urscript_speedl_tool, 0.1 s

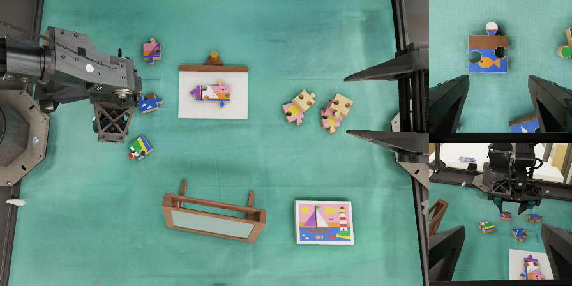R 186 396 128, -100 5 -1, -2 -16 99, 65. L -214 617 185, -38 93 2, 1 -2 100, 49. Camera 664, 0 98 19, 100 0 0

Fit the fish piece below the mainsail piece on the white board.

speedl(in_tool([0.000, 0.000, 0.000, 0.00, 0.00, 0.00]), a=5) # right
rq_move(0) # right
speedl(in_tool([0.026, -0.011, 0.014, 0.00, 0.00, 0.00]), a=5) # left
rq_move(61) # left
